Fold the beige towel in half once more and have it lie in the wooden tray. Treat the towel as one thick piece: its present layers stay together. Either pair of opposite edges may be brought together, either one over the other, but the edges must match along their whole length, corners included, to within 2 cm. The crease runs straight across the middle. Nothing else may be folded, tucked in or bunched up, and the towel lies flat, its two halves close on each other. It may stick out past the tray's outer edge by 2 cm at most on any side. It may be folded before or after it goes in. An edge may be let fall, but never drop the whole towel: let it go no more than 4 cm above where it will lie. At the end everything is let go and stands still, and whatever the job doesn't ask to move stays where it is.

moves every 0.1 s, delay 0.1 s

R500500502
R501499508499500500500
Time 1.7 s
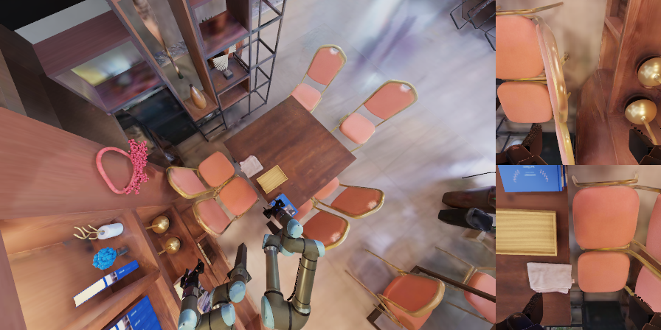C576 R535760241471588538419499441087 L409757150472587540420501440087

R502498519497500500500
R503497530496500500500
R503498540494500500500
R504501549494500500500
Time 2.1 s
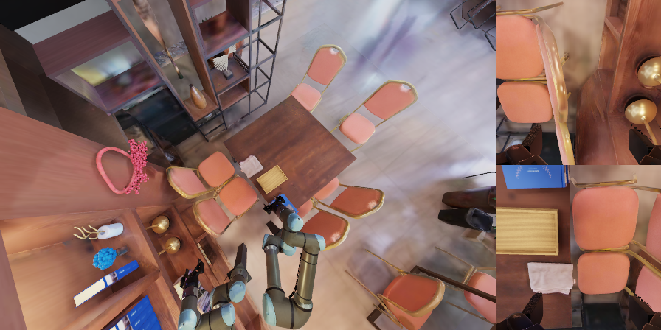C576 R536759250471590534419496441087 L409757150472587540420501440087

R504505559492501500500
R503512567492501500500
R501520574491500500500
R500530579490500499500
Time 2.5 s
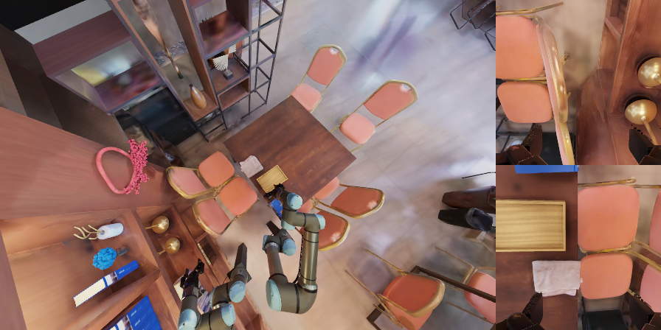C576 R538763273471593525419490443087 L409757150472587540420501440087

R498539582489500499500
R496549583489500499500
R493559582490500499500
R491570579490500498500
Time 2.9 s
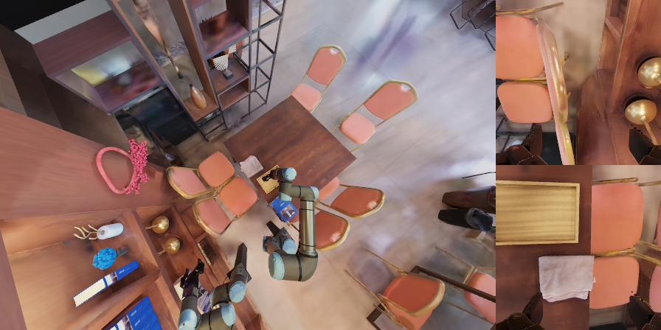C576 R537779302472595512419483444087 L409757150472587540420501440087

R489578574490500498500
R488584567490500498500
R486587560490500498500
R486588551491500498500
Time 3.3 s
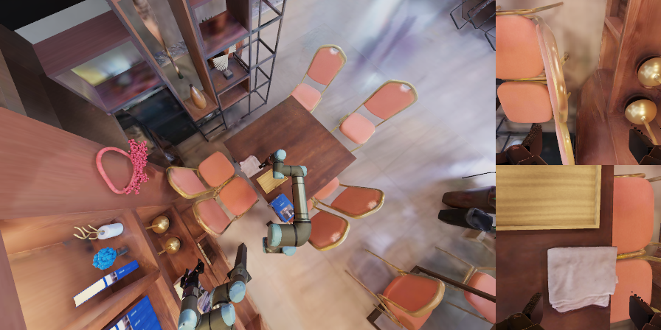C576 R533809327474597499418478447087 L409757150472587540420501440087

R486586542491500498500
R487581533493500498500
R488571526494500498500
R490560519495500498500
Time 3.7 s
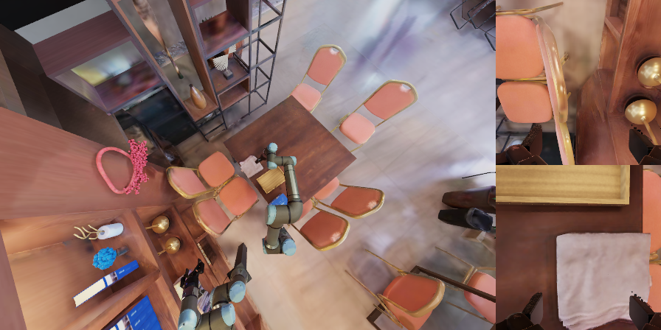C576 R528838340476597490418475449087 L409757150472587540420501440087

R493545513496500498500
R496528507
R499512503
R500503502
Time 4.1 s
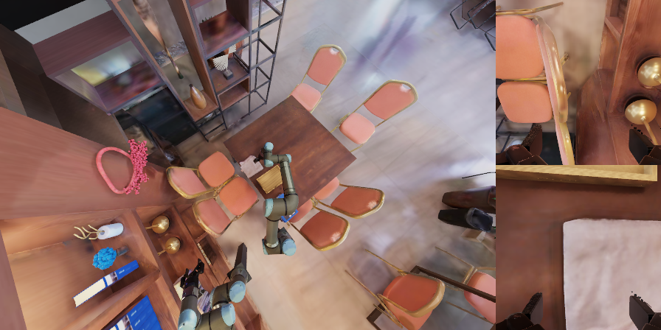C576 R526850344478597487417474450087 L409757150472587540420501440087

hold
hold
hold
R499505500500500500460
R499508501500500500460
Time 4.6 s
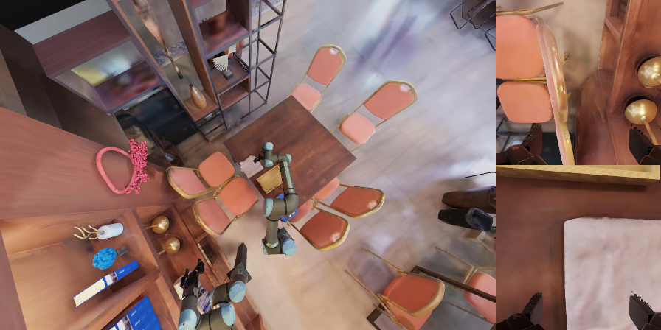C576 R526850344478597487417474450086 L409757150472587540420501440087

R498511501500499500460
R499510500499499500470
R498509500500499500485
R499507500500500500494
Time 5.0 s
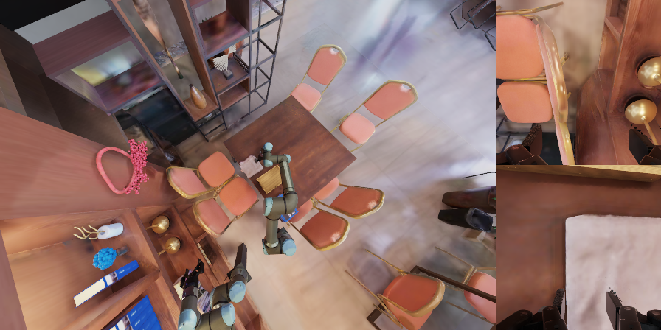C576 R526854344478597486418474449040 L409757150472587540420501440087

R499507500
R499506500
R499507500
R499506500
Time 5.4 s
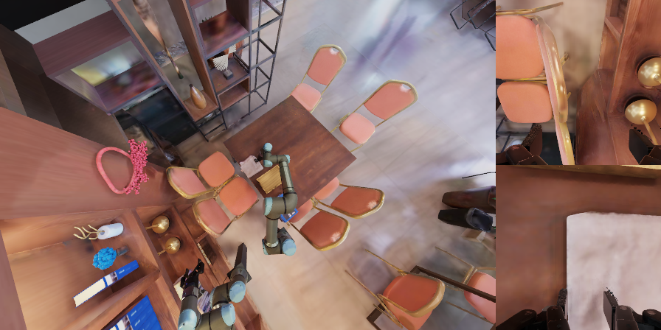C576 R525856344478597486418474449039 L409757150472587540420501440087

R500506500
R500505500
R499505500
R499504500
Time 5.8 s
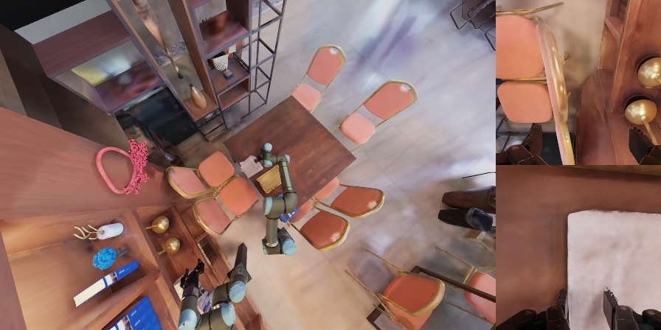C576 R525857345478597486418474449039 L409757150472587540420501440087

R499503500
R500503500
R500503500
R500504499
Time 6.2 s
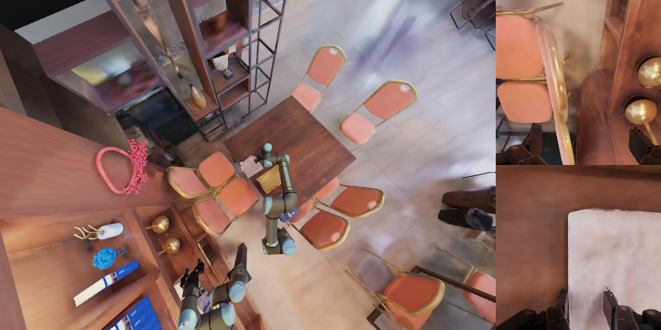C576 R525858345478597486418474449039 L409757150472587540420501440087

R500504499
R499504499
R499503500
R499503500
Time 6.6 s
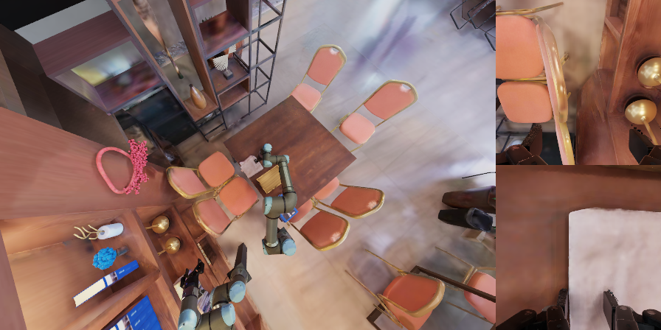C576 R525859345478597486418474449039 L409757150472587540420501440087

R500503500
R500503500
R500502500500500501460
R500501500500500501460
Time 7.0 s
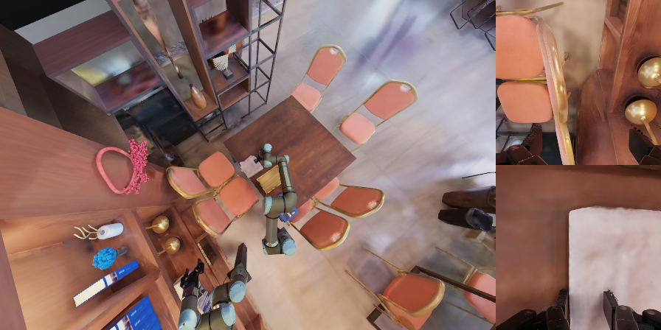C576 R525860345478597486418474449038 L409757150472587540420501440087

R500501500500500500462
R501501500500500500477
R500501500500500500490
R500500500500500500490
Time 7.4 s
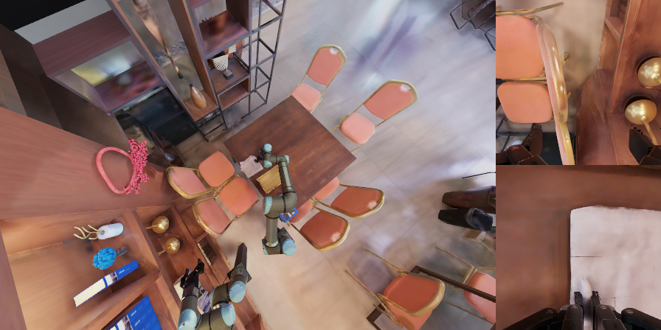C576 R525860345478597486418474449009 L409757150472587540420501440087

R500500500499500500490
hold
hold
hold
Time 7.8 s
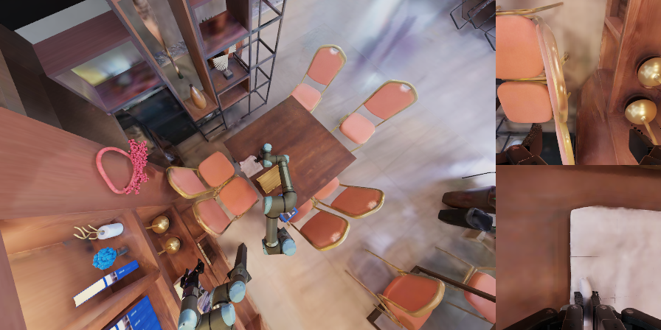C576 R525860345478596486418474450009 L409757150472587540420501440087

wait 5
R497490496502492499490
R493479492503484498490
R493469489503478497490
R495467489503478497490
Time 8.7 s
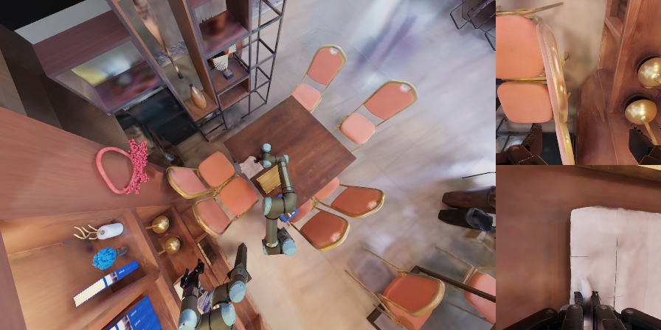C576 R523855342482597484426476437009 L409757150472587540420501440087

R500467489503478497490
R502468487503478497490
R506470486503478498490
R508470485504478498490
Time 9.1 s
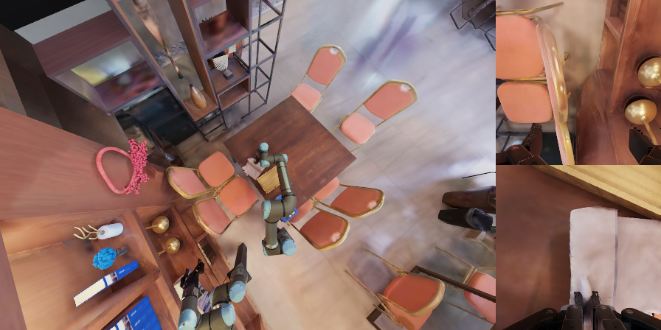C576 R523845338489598484446481418009 L409757150472587540420501440087

R510471485504478499490
R512471484504478498490
R514472485503478499490
R516472484503478498490
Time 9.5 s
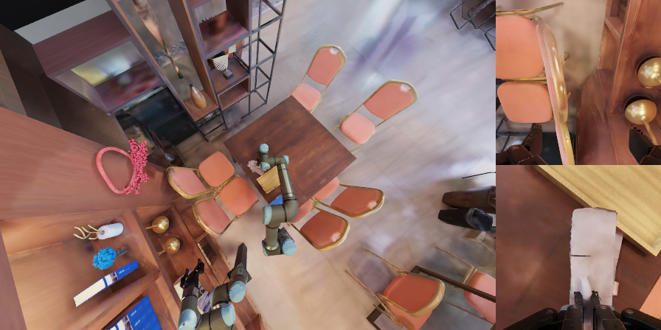C576 R527835332495599486470485406009 L409757150472587540420501440087

R517473484504478499490
R518473483504478499490
R520474484504478500490
R520475485504478500490
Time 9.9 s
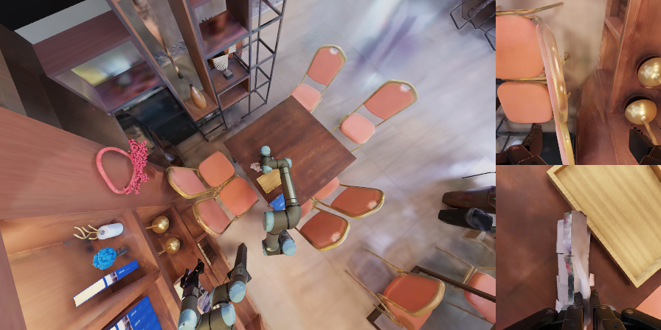C576 R533826326500599489497489401009 L409757150472587540420501440087

R522476485504478500490
R521476486504478500490
R522477486504478500490
R521478486504478501490
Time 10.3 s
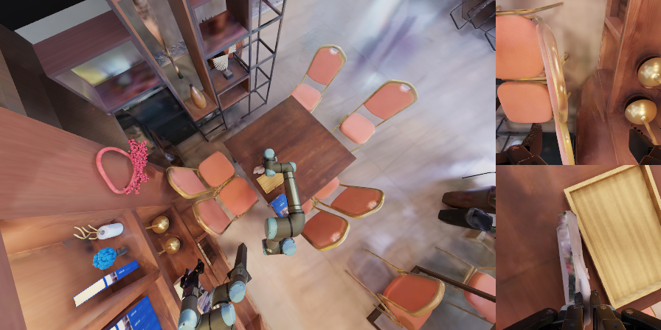C576 R541818321502600494525493403009 L409757150472587540420501440087

R521480486504478501490
R520481487503478502490
R518484489503478502490
R516485491503478502490
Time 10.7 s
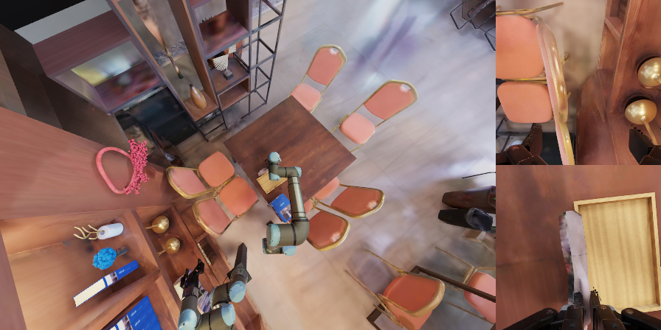C576 R548812316501600498551498414009 L409757150472587540420501440087

R509491495503486501490
R504495498502494500490
hold
hold
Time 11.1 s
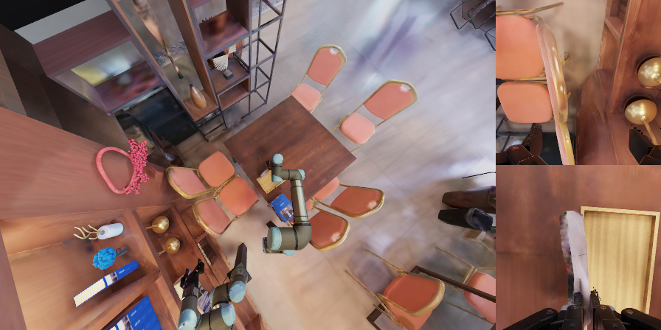C576 R550810315500600500561500421009 L409757150472587540420501440087

hold
hold
hold
hold
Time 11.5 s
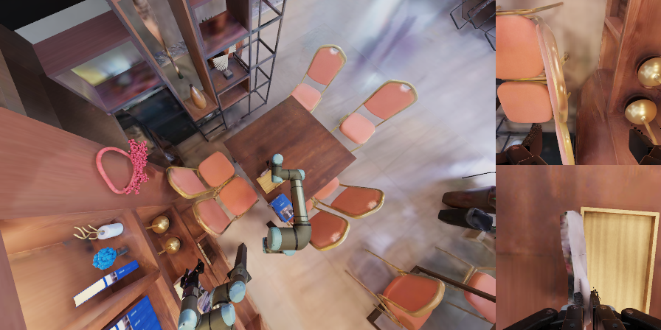C576 R550810315500600500561500421009 L409757150472587540420501440087

hold
hold
R503502496
R507504491
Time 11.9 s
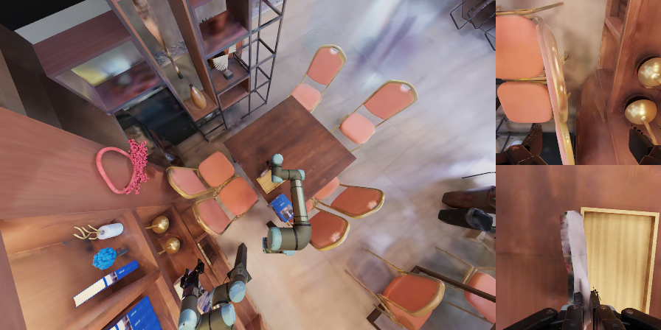C576 R550810314500600500561500421009 L409757150472587540420501440087

R510506487
R510506488
R509506488
R510506488
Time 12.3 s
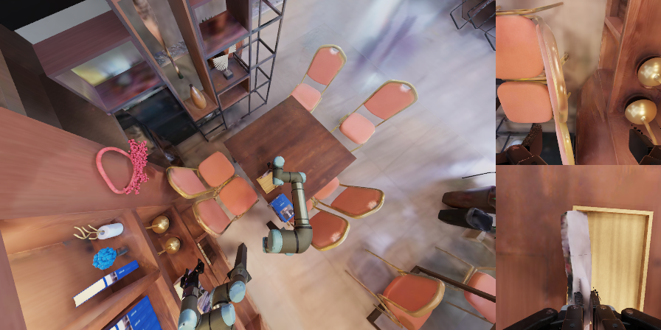C576 R553812310500600500561500421009 L409757150472587540420501440087

R510506487499499501490
R508504491
R507505491
R507507490
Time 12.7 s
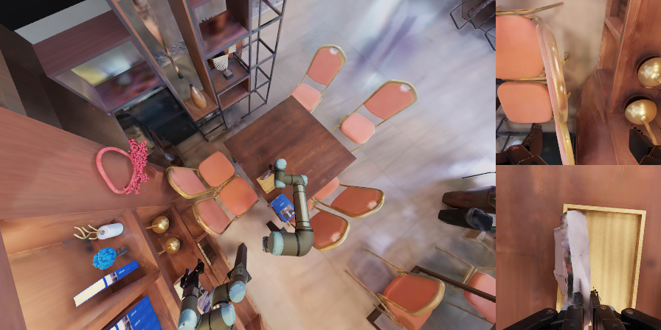C576 R556814306500600500562500421009 L409757150472587540420501440087

R508509488
R508508489
R509508488
R509508488
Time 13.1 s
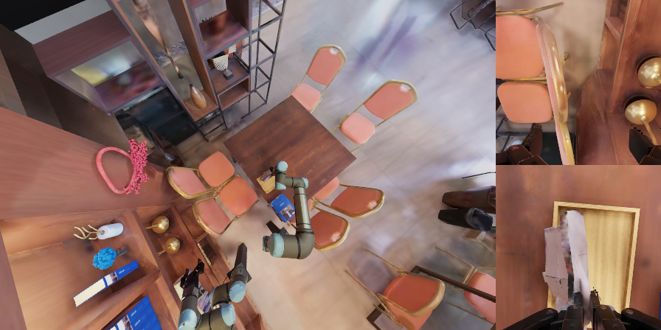C576 R559817302500600500562500421009 L409757150472587540420501440087

R509508488
R508507489
R508507489
R508508489
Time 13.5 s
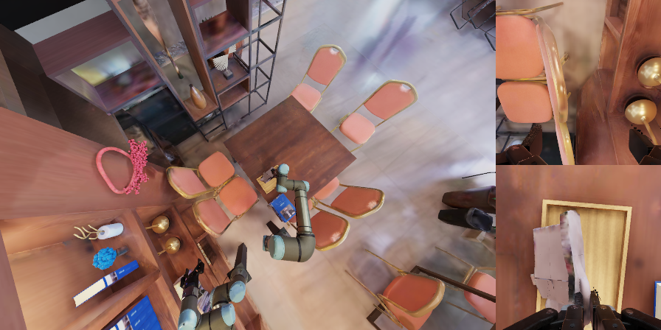C576 R562819297500600500562500421009 L409757150472587540420501440087

R508509489
R508509489
R508509489
R509508488
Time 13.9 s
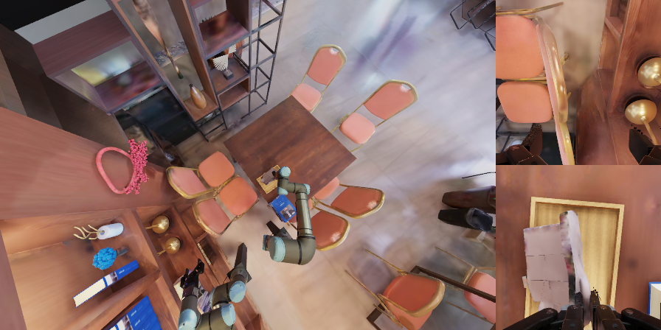C576 R564823293500600500562500421009 L409757150472587540420501440087

R509508488
R507506491
R506508492
R506509492
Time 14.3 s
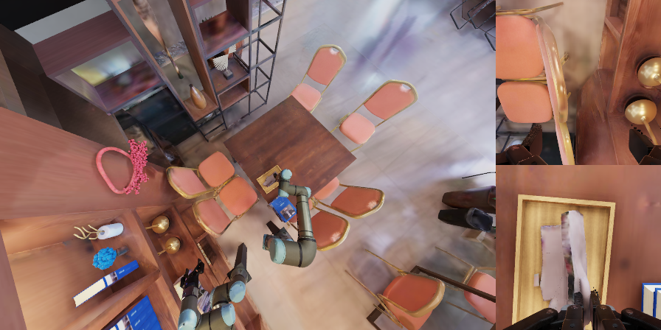C576 R567825290500600500562500421009 L409757150472587540420501440087

R508511489
R508510490
R508511489
R505508493
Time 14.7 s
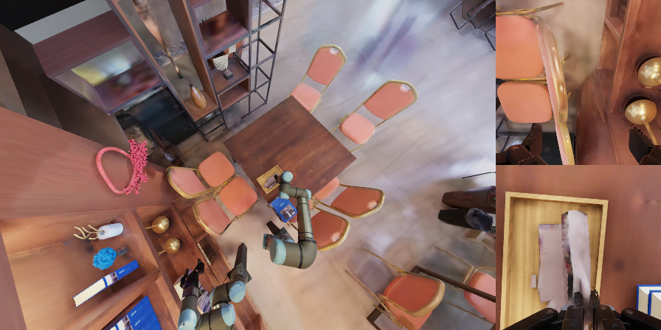C576 R570829286499600500562500421009 L409757150472587540420501440087

R504510494
R503511496
R503511496
R499509502
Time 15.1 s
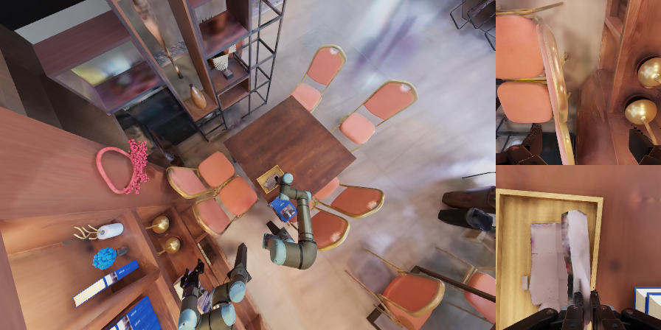C576 R571833284500600500562500421009 L409757150472587540420501440087

R496508508
R492508512
R492505514
R491504514
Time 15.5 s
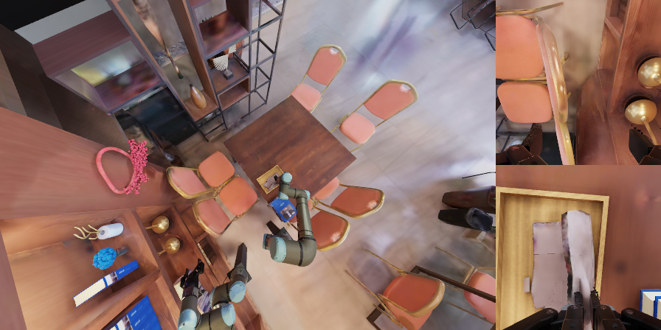C576 R569835287499600500562500421009 L409757150472587540420501440087

R493503510
R493504510
R493505511
R492507514
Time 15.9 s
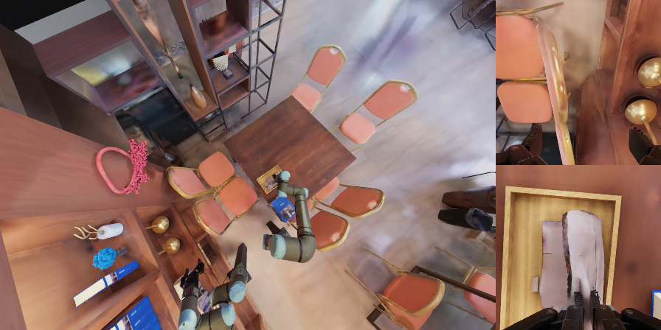C576 R566836291500600500562500421009 L409757150472587540420501440087

R491507513
R491507513
R494505509
R495506509
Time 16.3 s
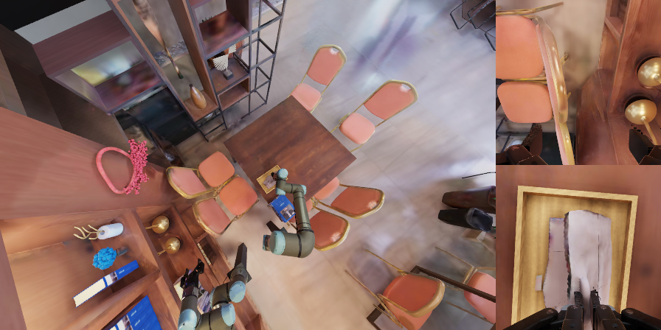C576 R563838295500600500562500421009 L409757150472587540420501440087

R494508509
R492510512
R492510512
R493509511
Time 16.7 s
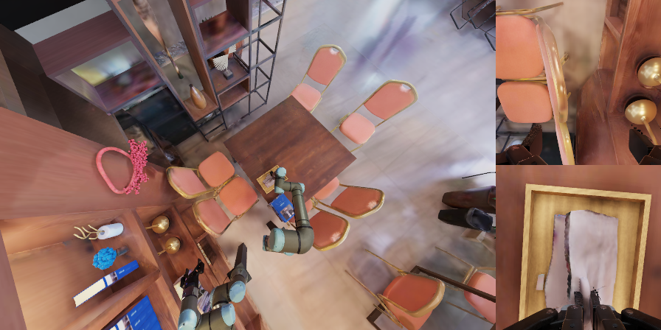C576 R561841299500600500562500421009 L409757150472587540420501440087

R493508510
R496506506
R497506505
R498507504
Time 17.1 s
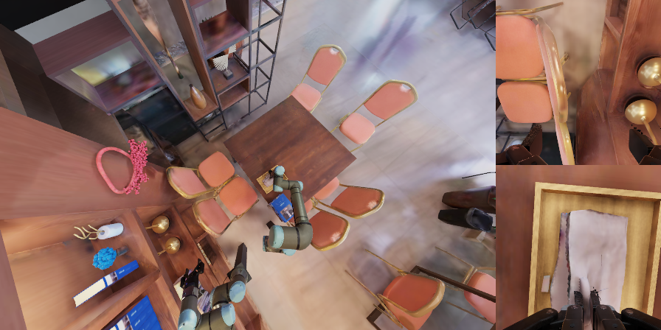C576 R559843301500600500562500421009 L409757150472587540420501440087

R497509505
R497508505
R497507505
R497506504
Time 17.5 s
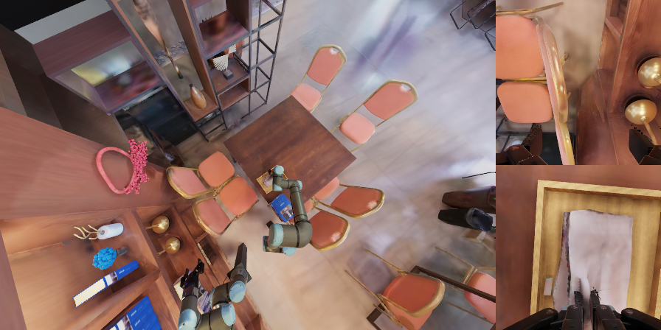C576 R558846302500600500562500421009 L409757150472587540420501440087

R498506504
R498506504
R499504503
R499504502
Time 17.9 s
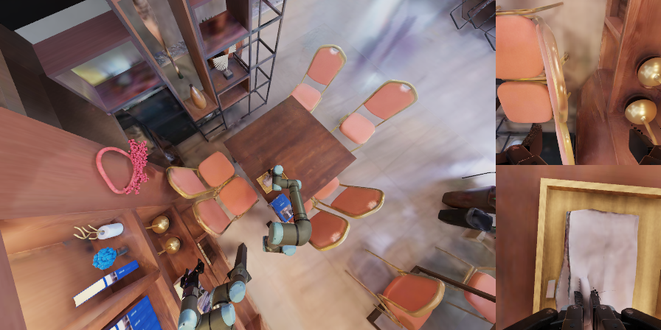C576 R558848304500600500562500421009 L409757150472587540420501440087

R499504501
R499505502
R499505501
R499505501
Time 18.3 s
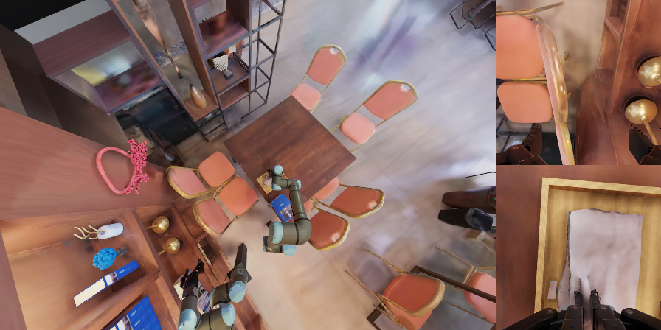C576 R558849304500600500562500421009 L409757150472587540420501440087

R499504501
R499504501
R499504501
R499504501
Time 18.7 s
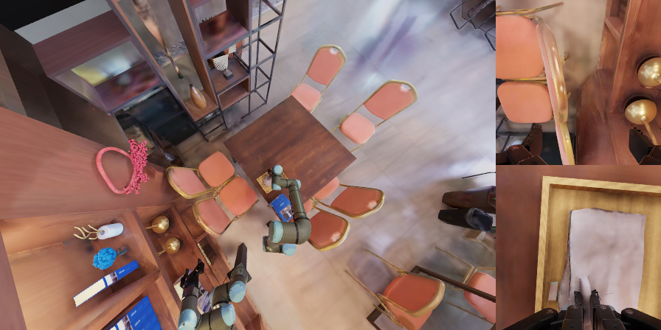C576 R557850304500600500562500421009 L409757150472587540420501440087

R499504501
R499504501
R499504501
R500504501
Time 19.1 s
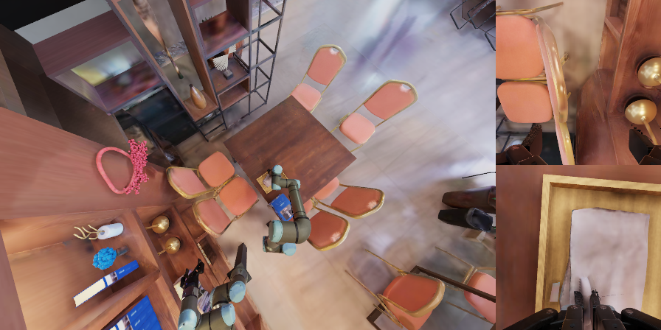C576 R557851305500600500562500421009 L409757150472587540420501440087

R500504501
R500504501
R500503500
R500502500
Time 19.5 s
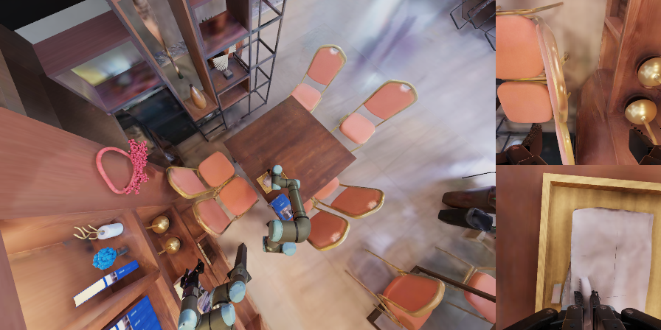C576 R557852305500600500562500421009 L409757150472587540420501440087

hold
hold
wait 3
R500500500500500500515
R500499500500500500515
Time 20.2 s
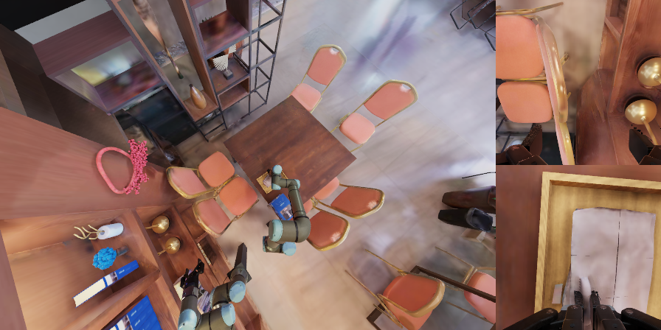C576 R557852305499600500562500421009 L409757150472587540420501440087

R500499500500500500515
R500499500500500500506
hold
hold
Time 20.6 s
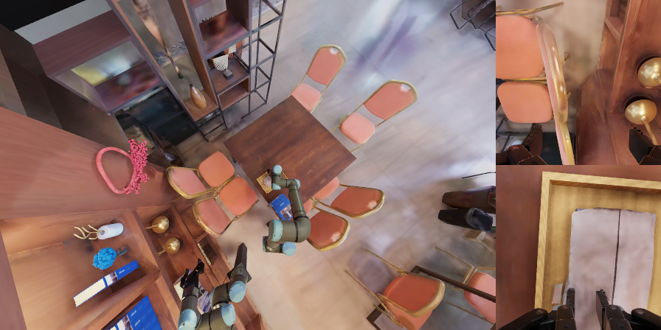C576 R557852305499600499562500421024 L409757150472587540420501440087

hold
hold
hold
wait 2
R500493500500500500540
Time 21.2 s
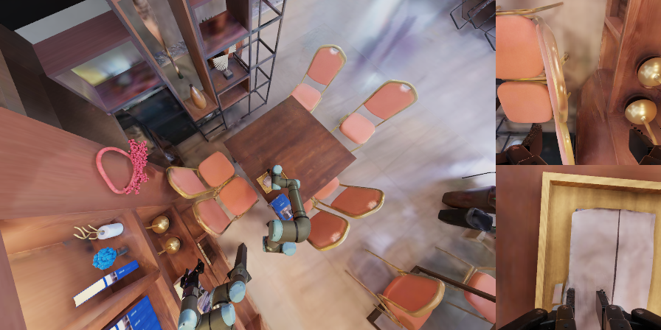C576 R557852305499600500562500421024 L409757150472587540420501440087

R500485500500500500540
R500466500500500500540
R500452500500500500540
R499440501501500500537
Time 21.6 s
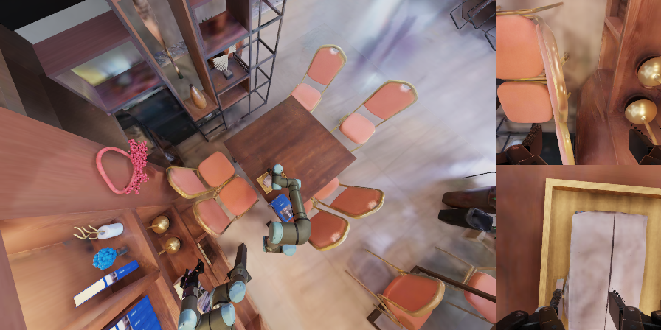C576 R557842305499600499562500421063 L409757150472587540420501440087

R499439500501500500524
R499444500500500500512
R500450500
R500471500
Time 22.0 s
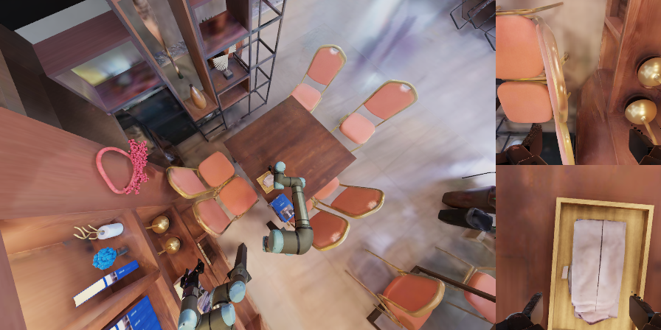C576 R557821305499600500562500421087 L409757150472587540420501440087

R500488500
hold
hold
hold
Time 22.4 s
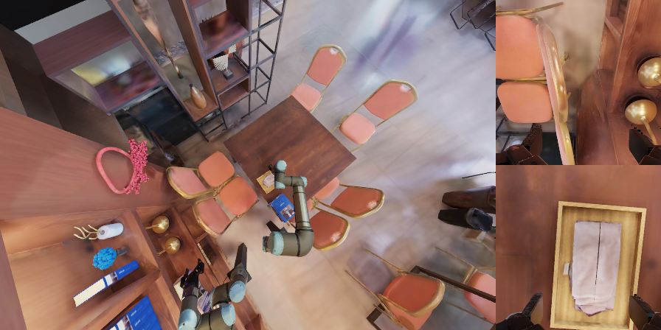C576 R557818305499600500562500421087 L409757150472587540420501440087

hold
hold
hold
hold
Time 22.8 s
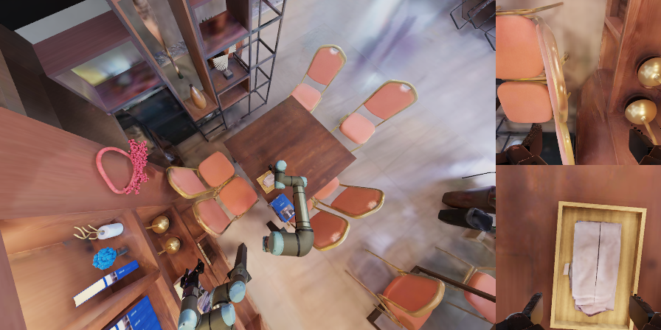C576 R557818305499600500562500421087 L409757150472587540420501440087

hold
hold
hold
hold
